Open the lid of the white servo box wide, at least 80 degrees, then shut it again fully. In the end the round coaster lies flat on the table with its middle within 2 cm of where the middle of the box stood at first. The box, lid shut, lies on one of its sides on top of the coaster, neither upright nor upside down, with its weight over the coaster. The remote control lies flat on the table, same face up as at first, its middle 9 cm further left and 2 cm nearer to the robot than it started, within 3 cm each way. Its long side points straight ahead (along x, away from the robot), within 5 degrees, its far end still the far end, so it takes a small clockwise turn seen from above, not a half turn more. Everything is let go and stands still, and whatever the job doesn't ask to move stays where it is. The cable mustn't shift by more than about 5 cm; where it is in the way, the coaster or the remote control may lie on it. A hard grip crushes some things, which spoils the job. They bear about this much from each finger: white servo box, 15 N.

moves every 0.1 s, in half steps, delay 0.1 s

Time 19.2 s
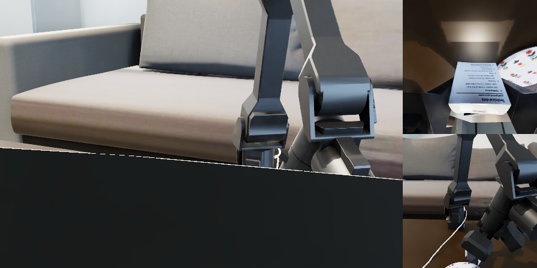C515 R524582419467589531432500427056

R493502492
R493500492
R495500493
R499496498
R501492502
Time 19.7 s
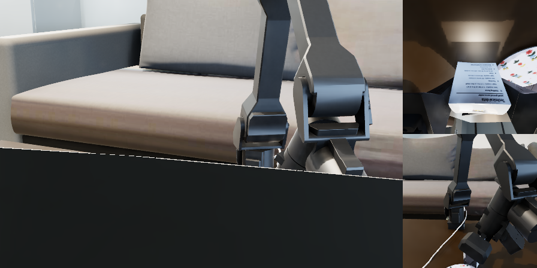C515 R523582417467589531432500427056

R503486503
R503480503
R503486501
R500494500
hold
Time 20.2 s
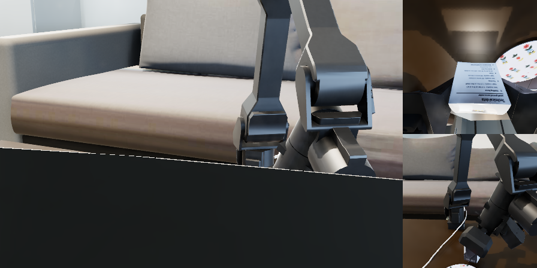C515 R523579418467589531432500427056

hold
R497498492488508496500
R493494488473514491500
R489490487466518489500
R490490484466516489500
R491492486468516488500
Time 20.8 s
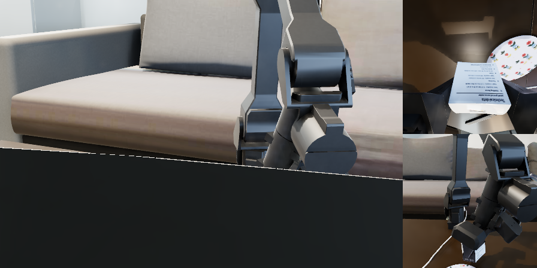C515 R522578416474595517425492434056

R492494484466516487500
R490494484466516487500
R490494484468516488500
R490494484468518488500
R490496484466518489500
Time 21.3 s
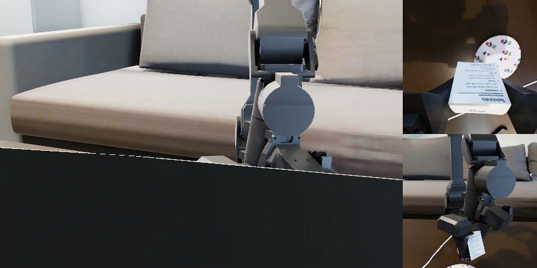C515 R519576413485599492416483449056

R490500484466516489500
R490500484466516487500
R491500486467516486500
R490500484466516489500
R490502484466516489500
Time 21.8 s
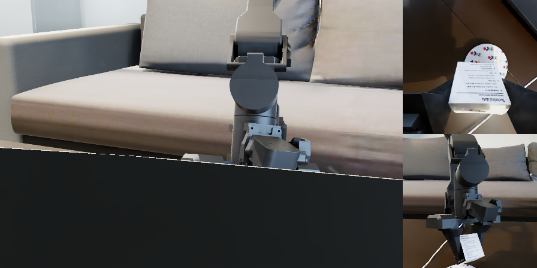C515 R517577409491593465407480468056

R488504485466516489500
R488504485467516486500
R490506484467516486500
R490506484466518489500
R491506486469516490500
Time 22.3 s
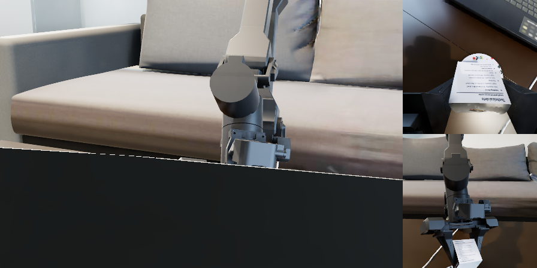C515 R514578405493580441402483488056

R493504492480510492500
R495504491482508492500
R495506491480510492500
R493506492478512493500
R496502495488506496500
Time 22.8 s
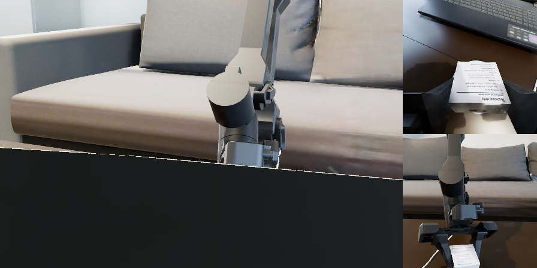C515 R513580403491568427401489501056

R497506497490504495500
R495504493486506497500
R495506493483508495500
R495506493485508495500
R496504495490506495500
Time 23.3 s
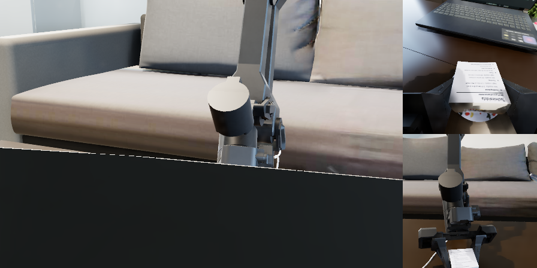C515 R512581401489559420401493508056

R497504497490506495500
R494504496488506496500
R494506496486506497500
R494506494485506495500
R496504495487506494500
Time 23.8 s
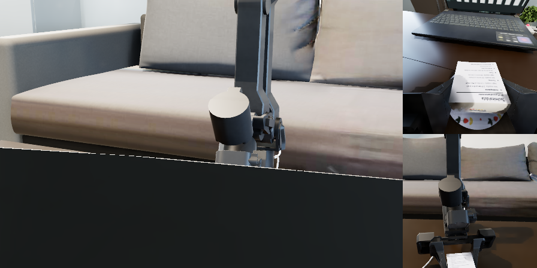C515 R510582400487550414401498514056

R499506498495504498500
R500510500
R501510502
hold
hold
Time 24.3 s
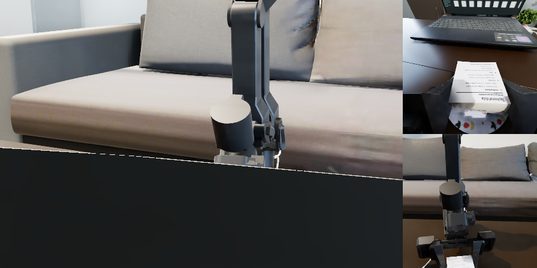C515 R510583399486547413401500516056

hold
hold
R500502500500500500519
R500500500500500500519
R500500500500500500511
hold
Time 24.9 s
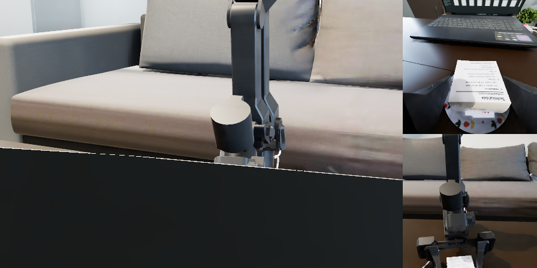C515 R510584399486547413401500516077

hold
hold
hold
R500490500514500497500
R500480500530500495500
R501480504542500493500
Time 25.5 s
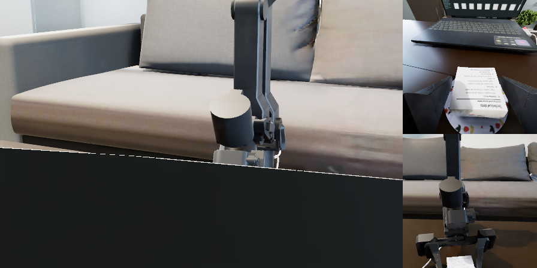C515 R510582399486551415401500516075

R499472503540500494500
R499470503538500495500
R499474504538500495500
R501472502539500496494
R501474502539500496494
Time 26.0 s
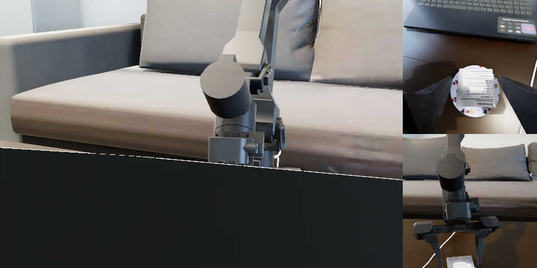C515 R510576400490579439401500516073

R499474503538500495485
R499474503538500495489
R499484503524500496494
R500494500508500499507
hold
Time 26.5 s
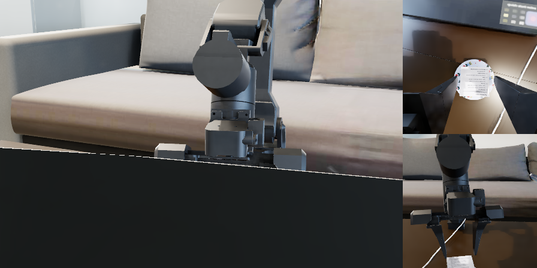C515 R510570400493593463401499516057

hold
hold
hold
R494500502
R477502508503500503500
R459504521508500505500
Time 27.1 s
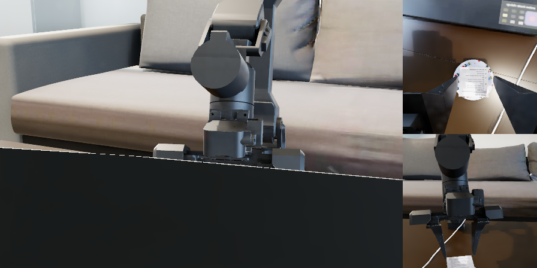C515 R509570401493593463401499516056

R438504533512500509500
R421506546514500510500
R411508560519500510500
R408506574520498508500
R408506586521498505500
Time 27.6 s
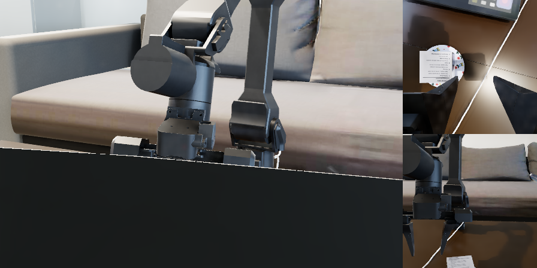C515 R492571411487596474402491515056

R410506598523498504500
R422504609523496500500
R433502614522496496500
R447502617521496493500
R460502614517496489500
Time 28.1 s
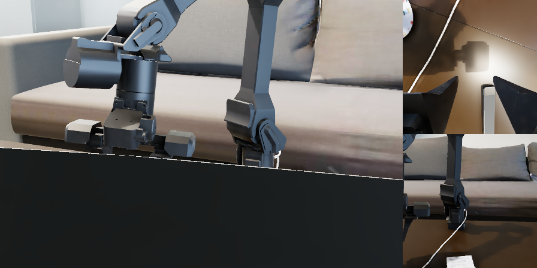C515 R473572437488599491401489510056

R474500609513494489500
R485500599510496488500
R494498583507496489500
R499498566505496490500
R501498551504498492500
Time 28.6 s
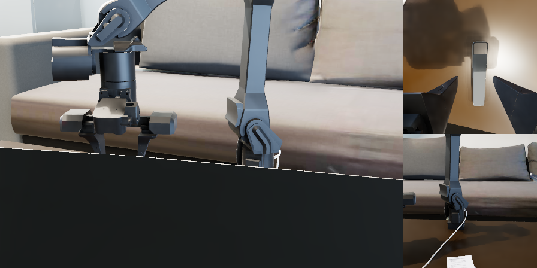C515 R468571461498600499400498506056

R500500530
R500500511
hold
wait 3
R494518502
R484556504
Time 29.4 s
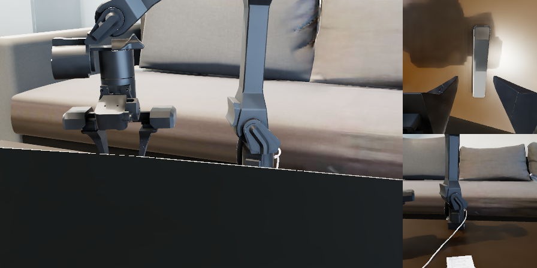C515 R468572466501600500400501505056

R482586502
R488574502
R496536501
R501508502
R500500500
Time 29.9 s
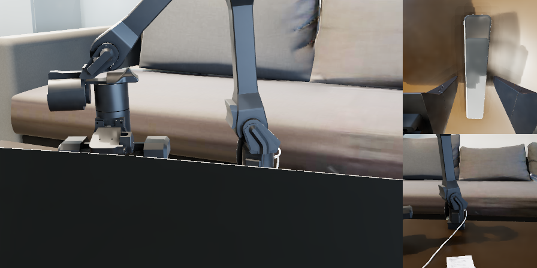C515 R465585467501600500400501505056

hold
hold
R499500498500500500494
R500500500500502500494
R500500500500502500488
R501500502500500500488
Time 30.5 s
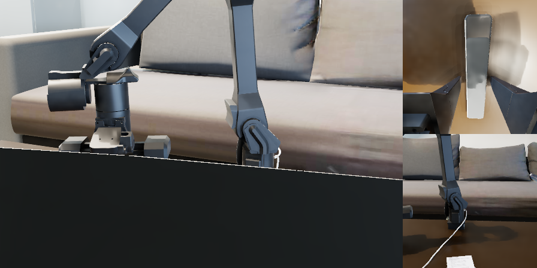C515 R465585467501600500400501505046

R500500500500500500488
R500500500500500500490
R500500500500500500488
R500500500500500500493
R500500500500500500494
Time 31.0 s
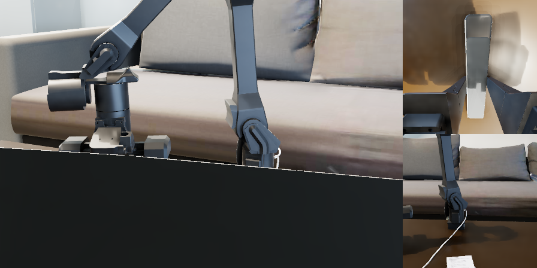C515 R465585467501600500400501506029

R500500500500500500494
R500500500500500500504
R500492500
R500484500
R497478499
R500478500
R500488500
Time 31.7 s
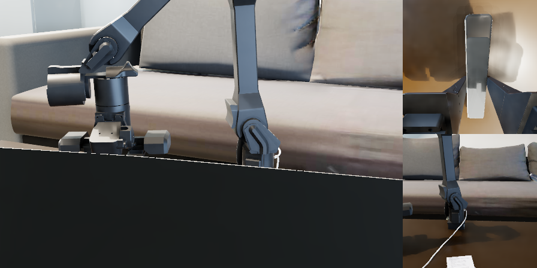C515 R465582467501600500400501506029

R498496501
R500500500
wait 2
R509498497500504500500
R535500490500514500500
R567504484500528500500
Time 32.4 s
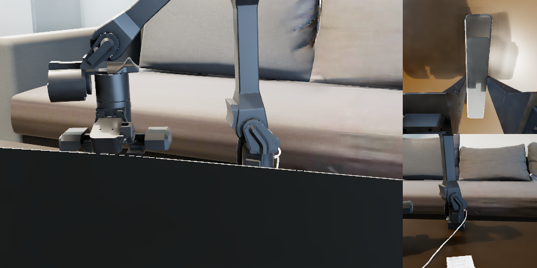C515 R467581466501600501400501508029

R590510484500536500500
R595514487500538500500
R582516492500534500500
R554514497500522500500
R523508500500508500500
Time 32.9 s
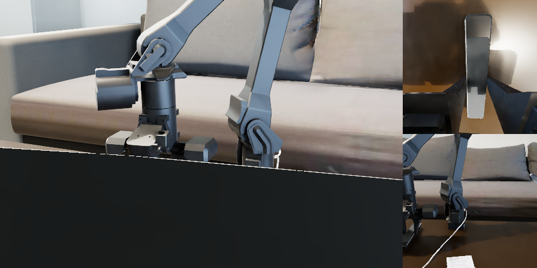C515 R487583463501600501406501535029

R504502501
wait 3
R500502500
R500506500
R500508500
R500508500
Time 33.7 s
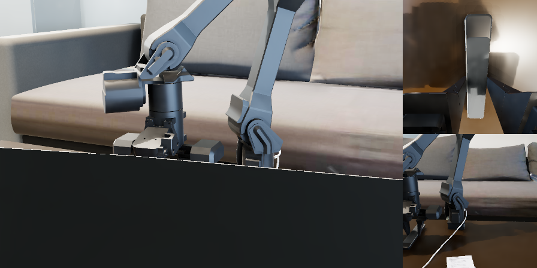C515 R488585463501600501407500537029

R500506500500500500520
R500502500500500500520
R500500500500500500513
hold
hold
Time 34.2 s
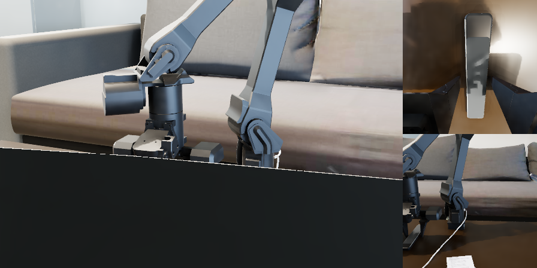C515 R488585463501600501407500537048

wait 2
R500490500500500500506
R500478500500500500506
R500472500
R500472500
R500472500
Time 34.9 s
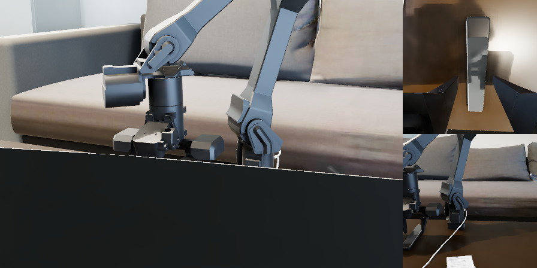C515 R488581463501600501407500537054

R500472500
R500474500
R497472499
R500482500
R500494500
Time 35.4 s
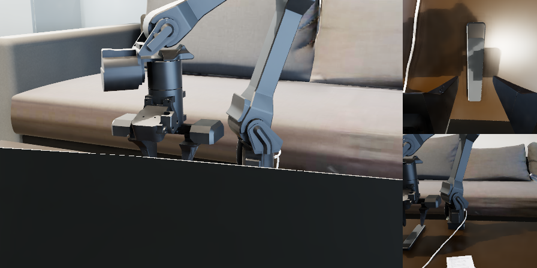C515 R488575463501600501407500537054

hold
hold
hold
hold
hold
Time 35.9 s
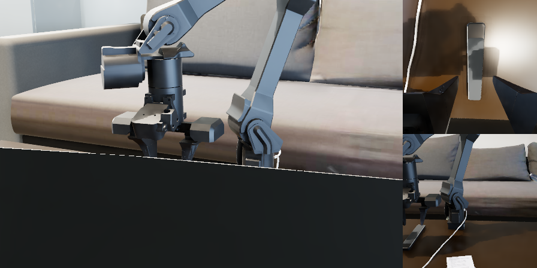C515 R488574463501600501407500537054

hold
hold
hold
hold
hold
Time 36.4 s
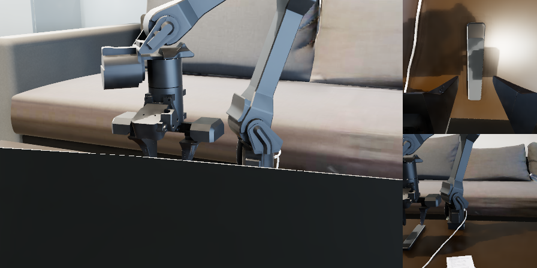C515 R488575463501600501407500537054

hold
hold
hold
hold
hold
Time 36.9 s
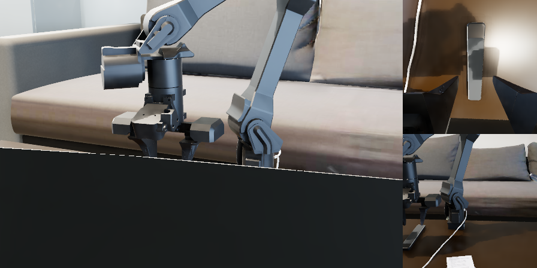C515 R488575463501600501407500537054

done
